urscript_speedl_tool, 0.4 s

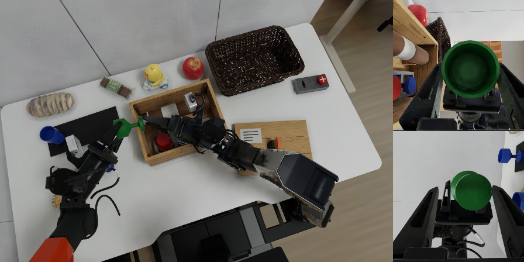R -125 643 209, -96 -1 28, 0 100 4, 54. L -197 648 191, 49 4 87, 5 -100 2, 50. Camera 855, 0 96 27, 100 0 0

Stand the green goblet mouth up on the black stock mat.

speedl(in_tool([-0.001, 0.001, 0.001, 0.00, 0.00, 0.00]), a=5) # right
rq_move(105) # right
speedl(in_tool([0.063, -0.035, 0.009, 0.48, -0.03, 0.51]), a=5) # left
rq_move(233) # left
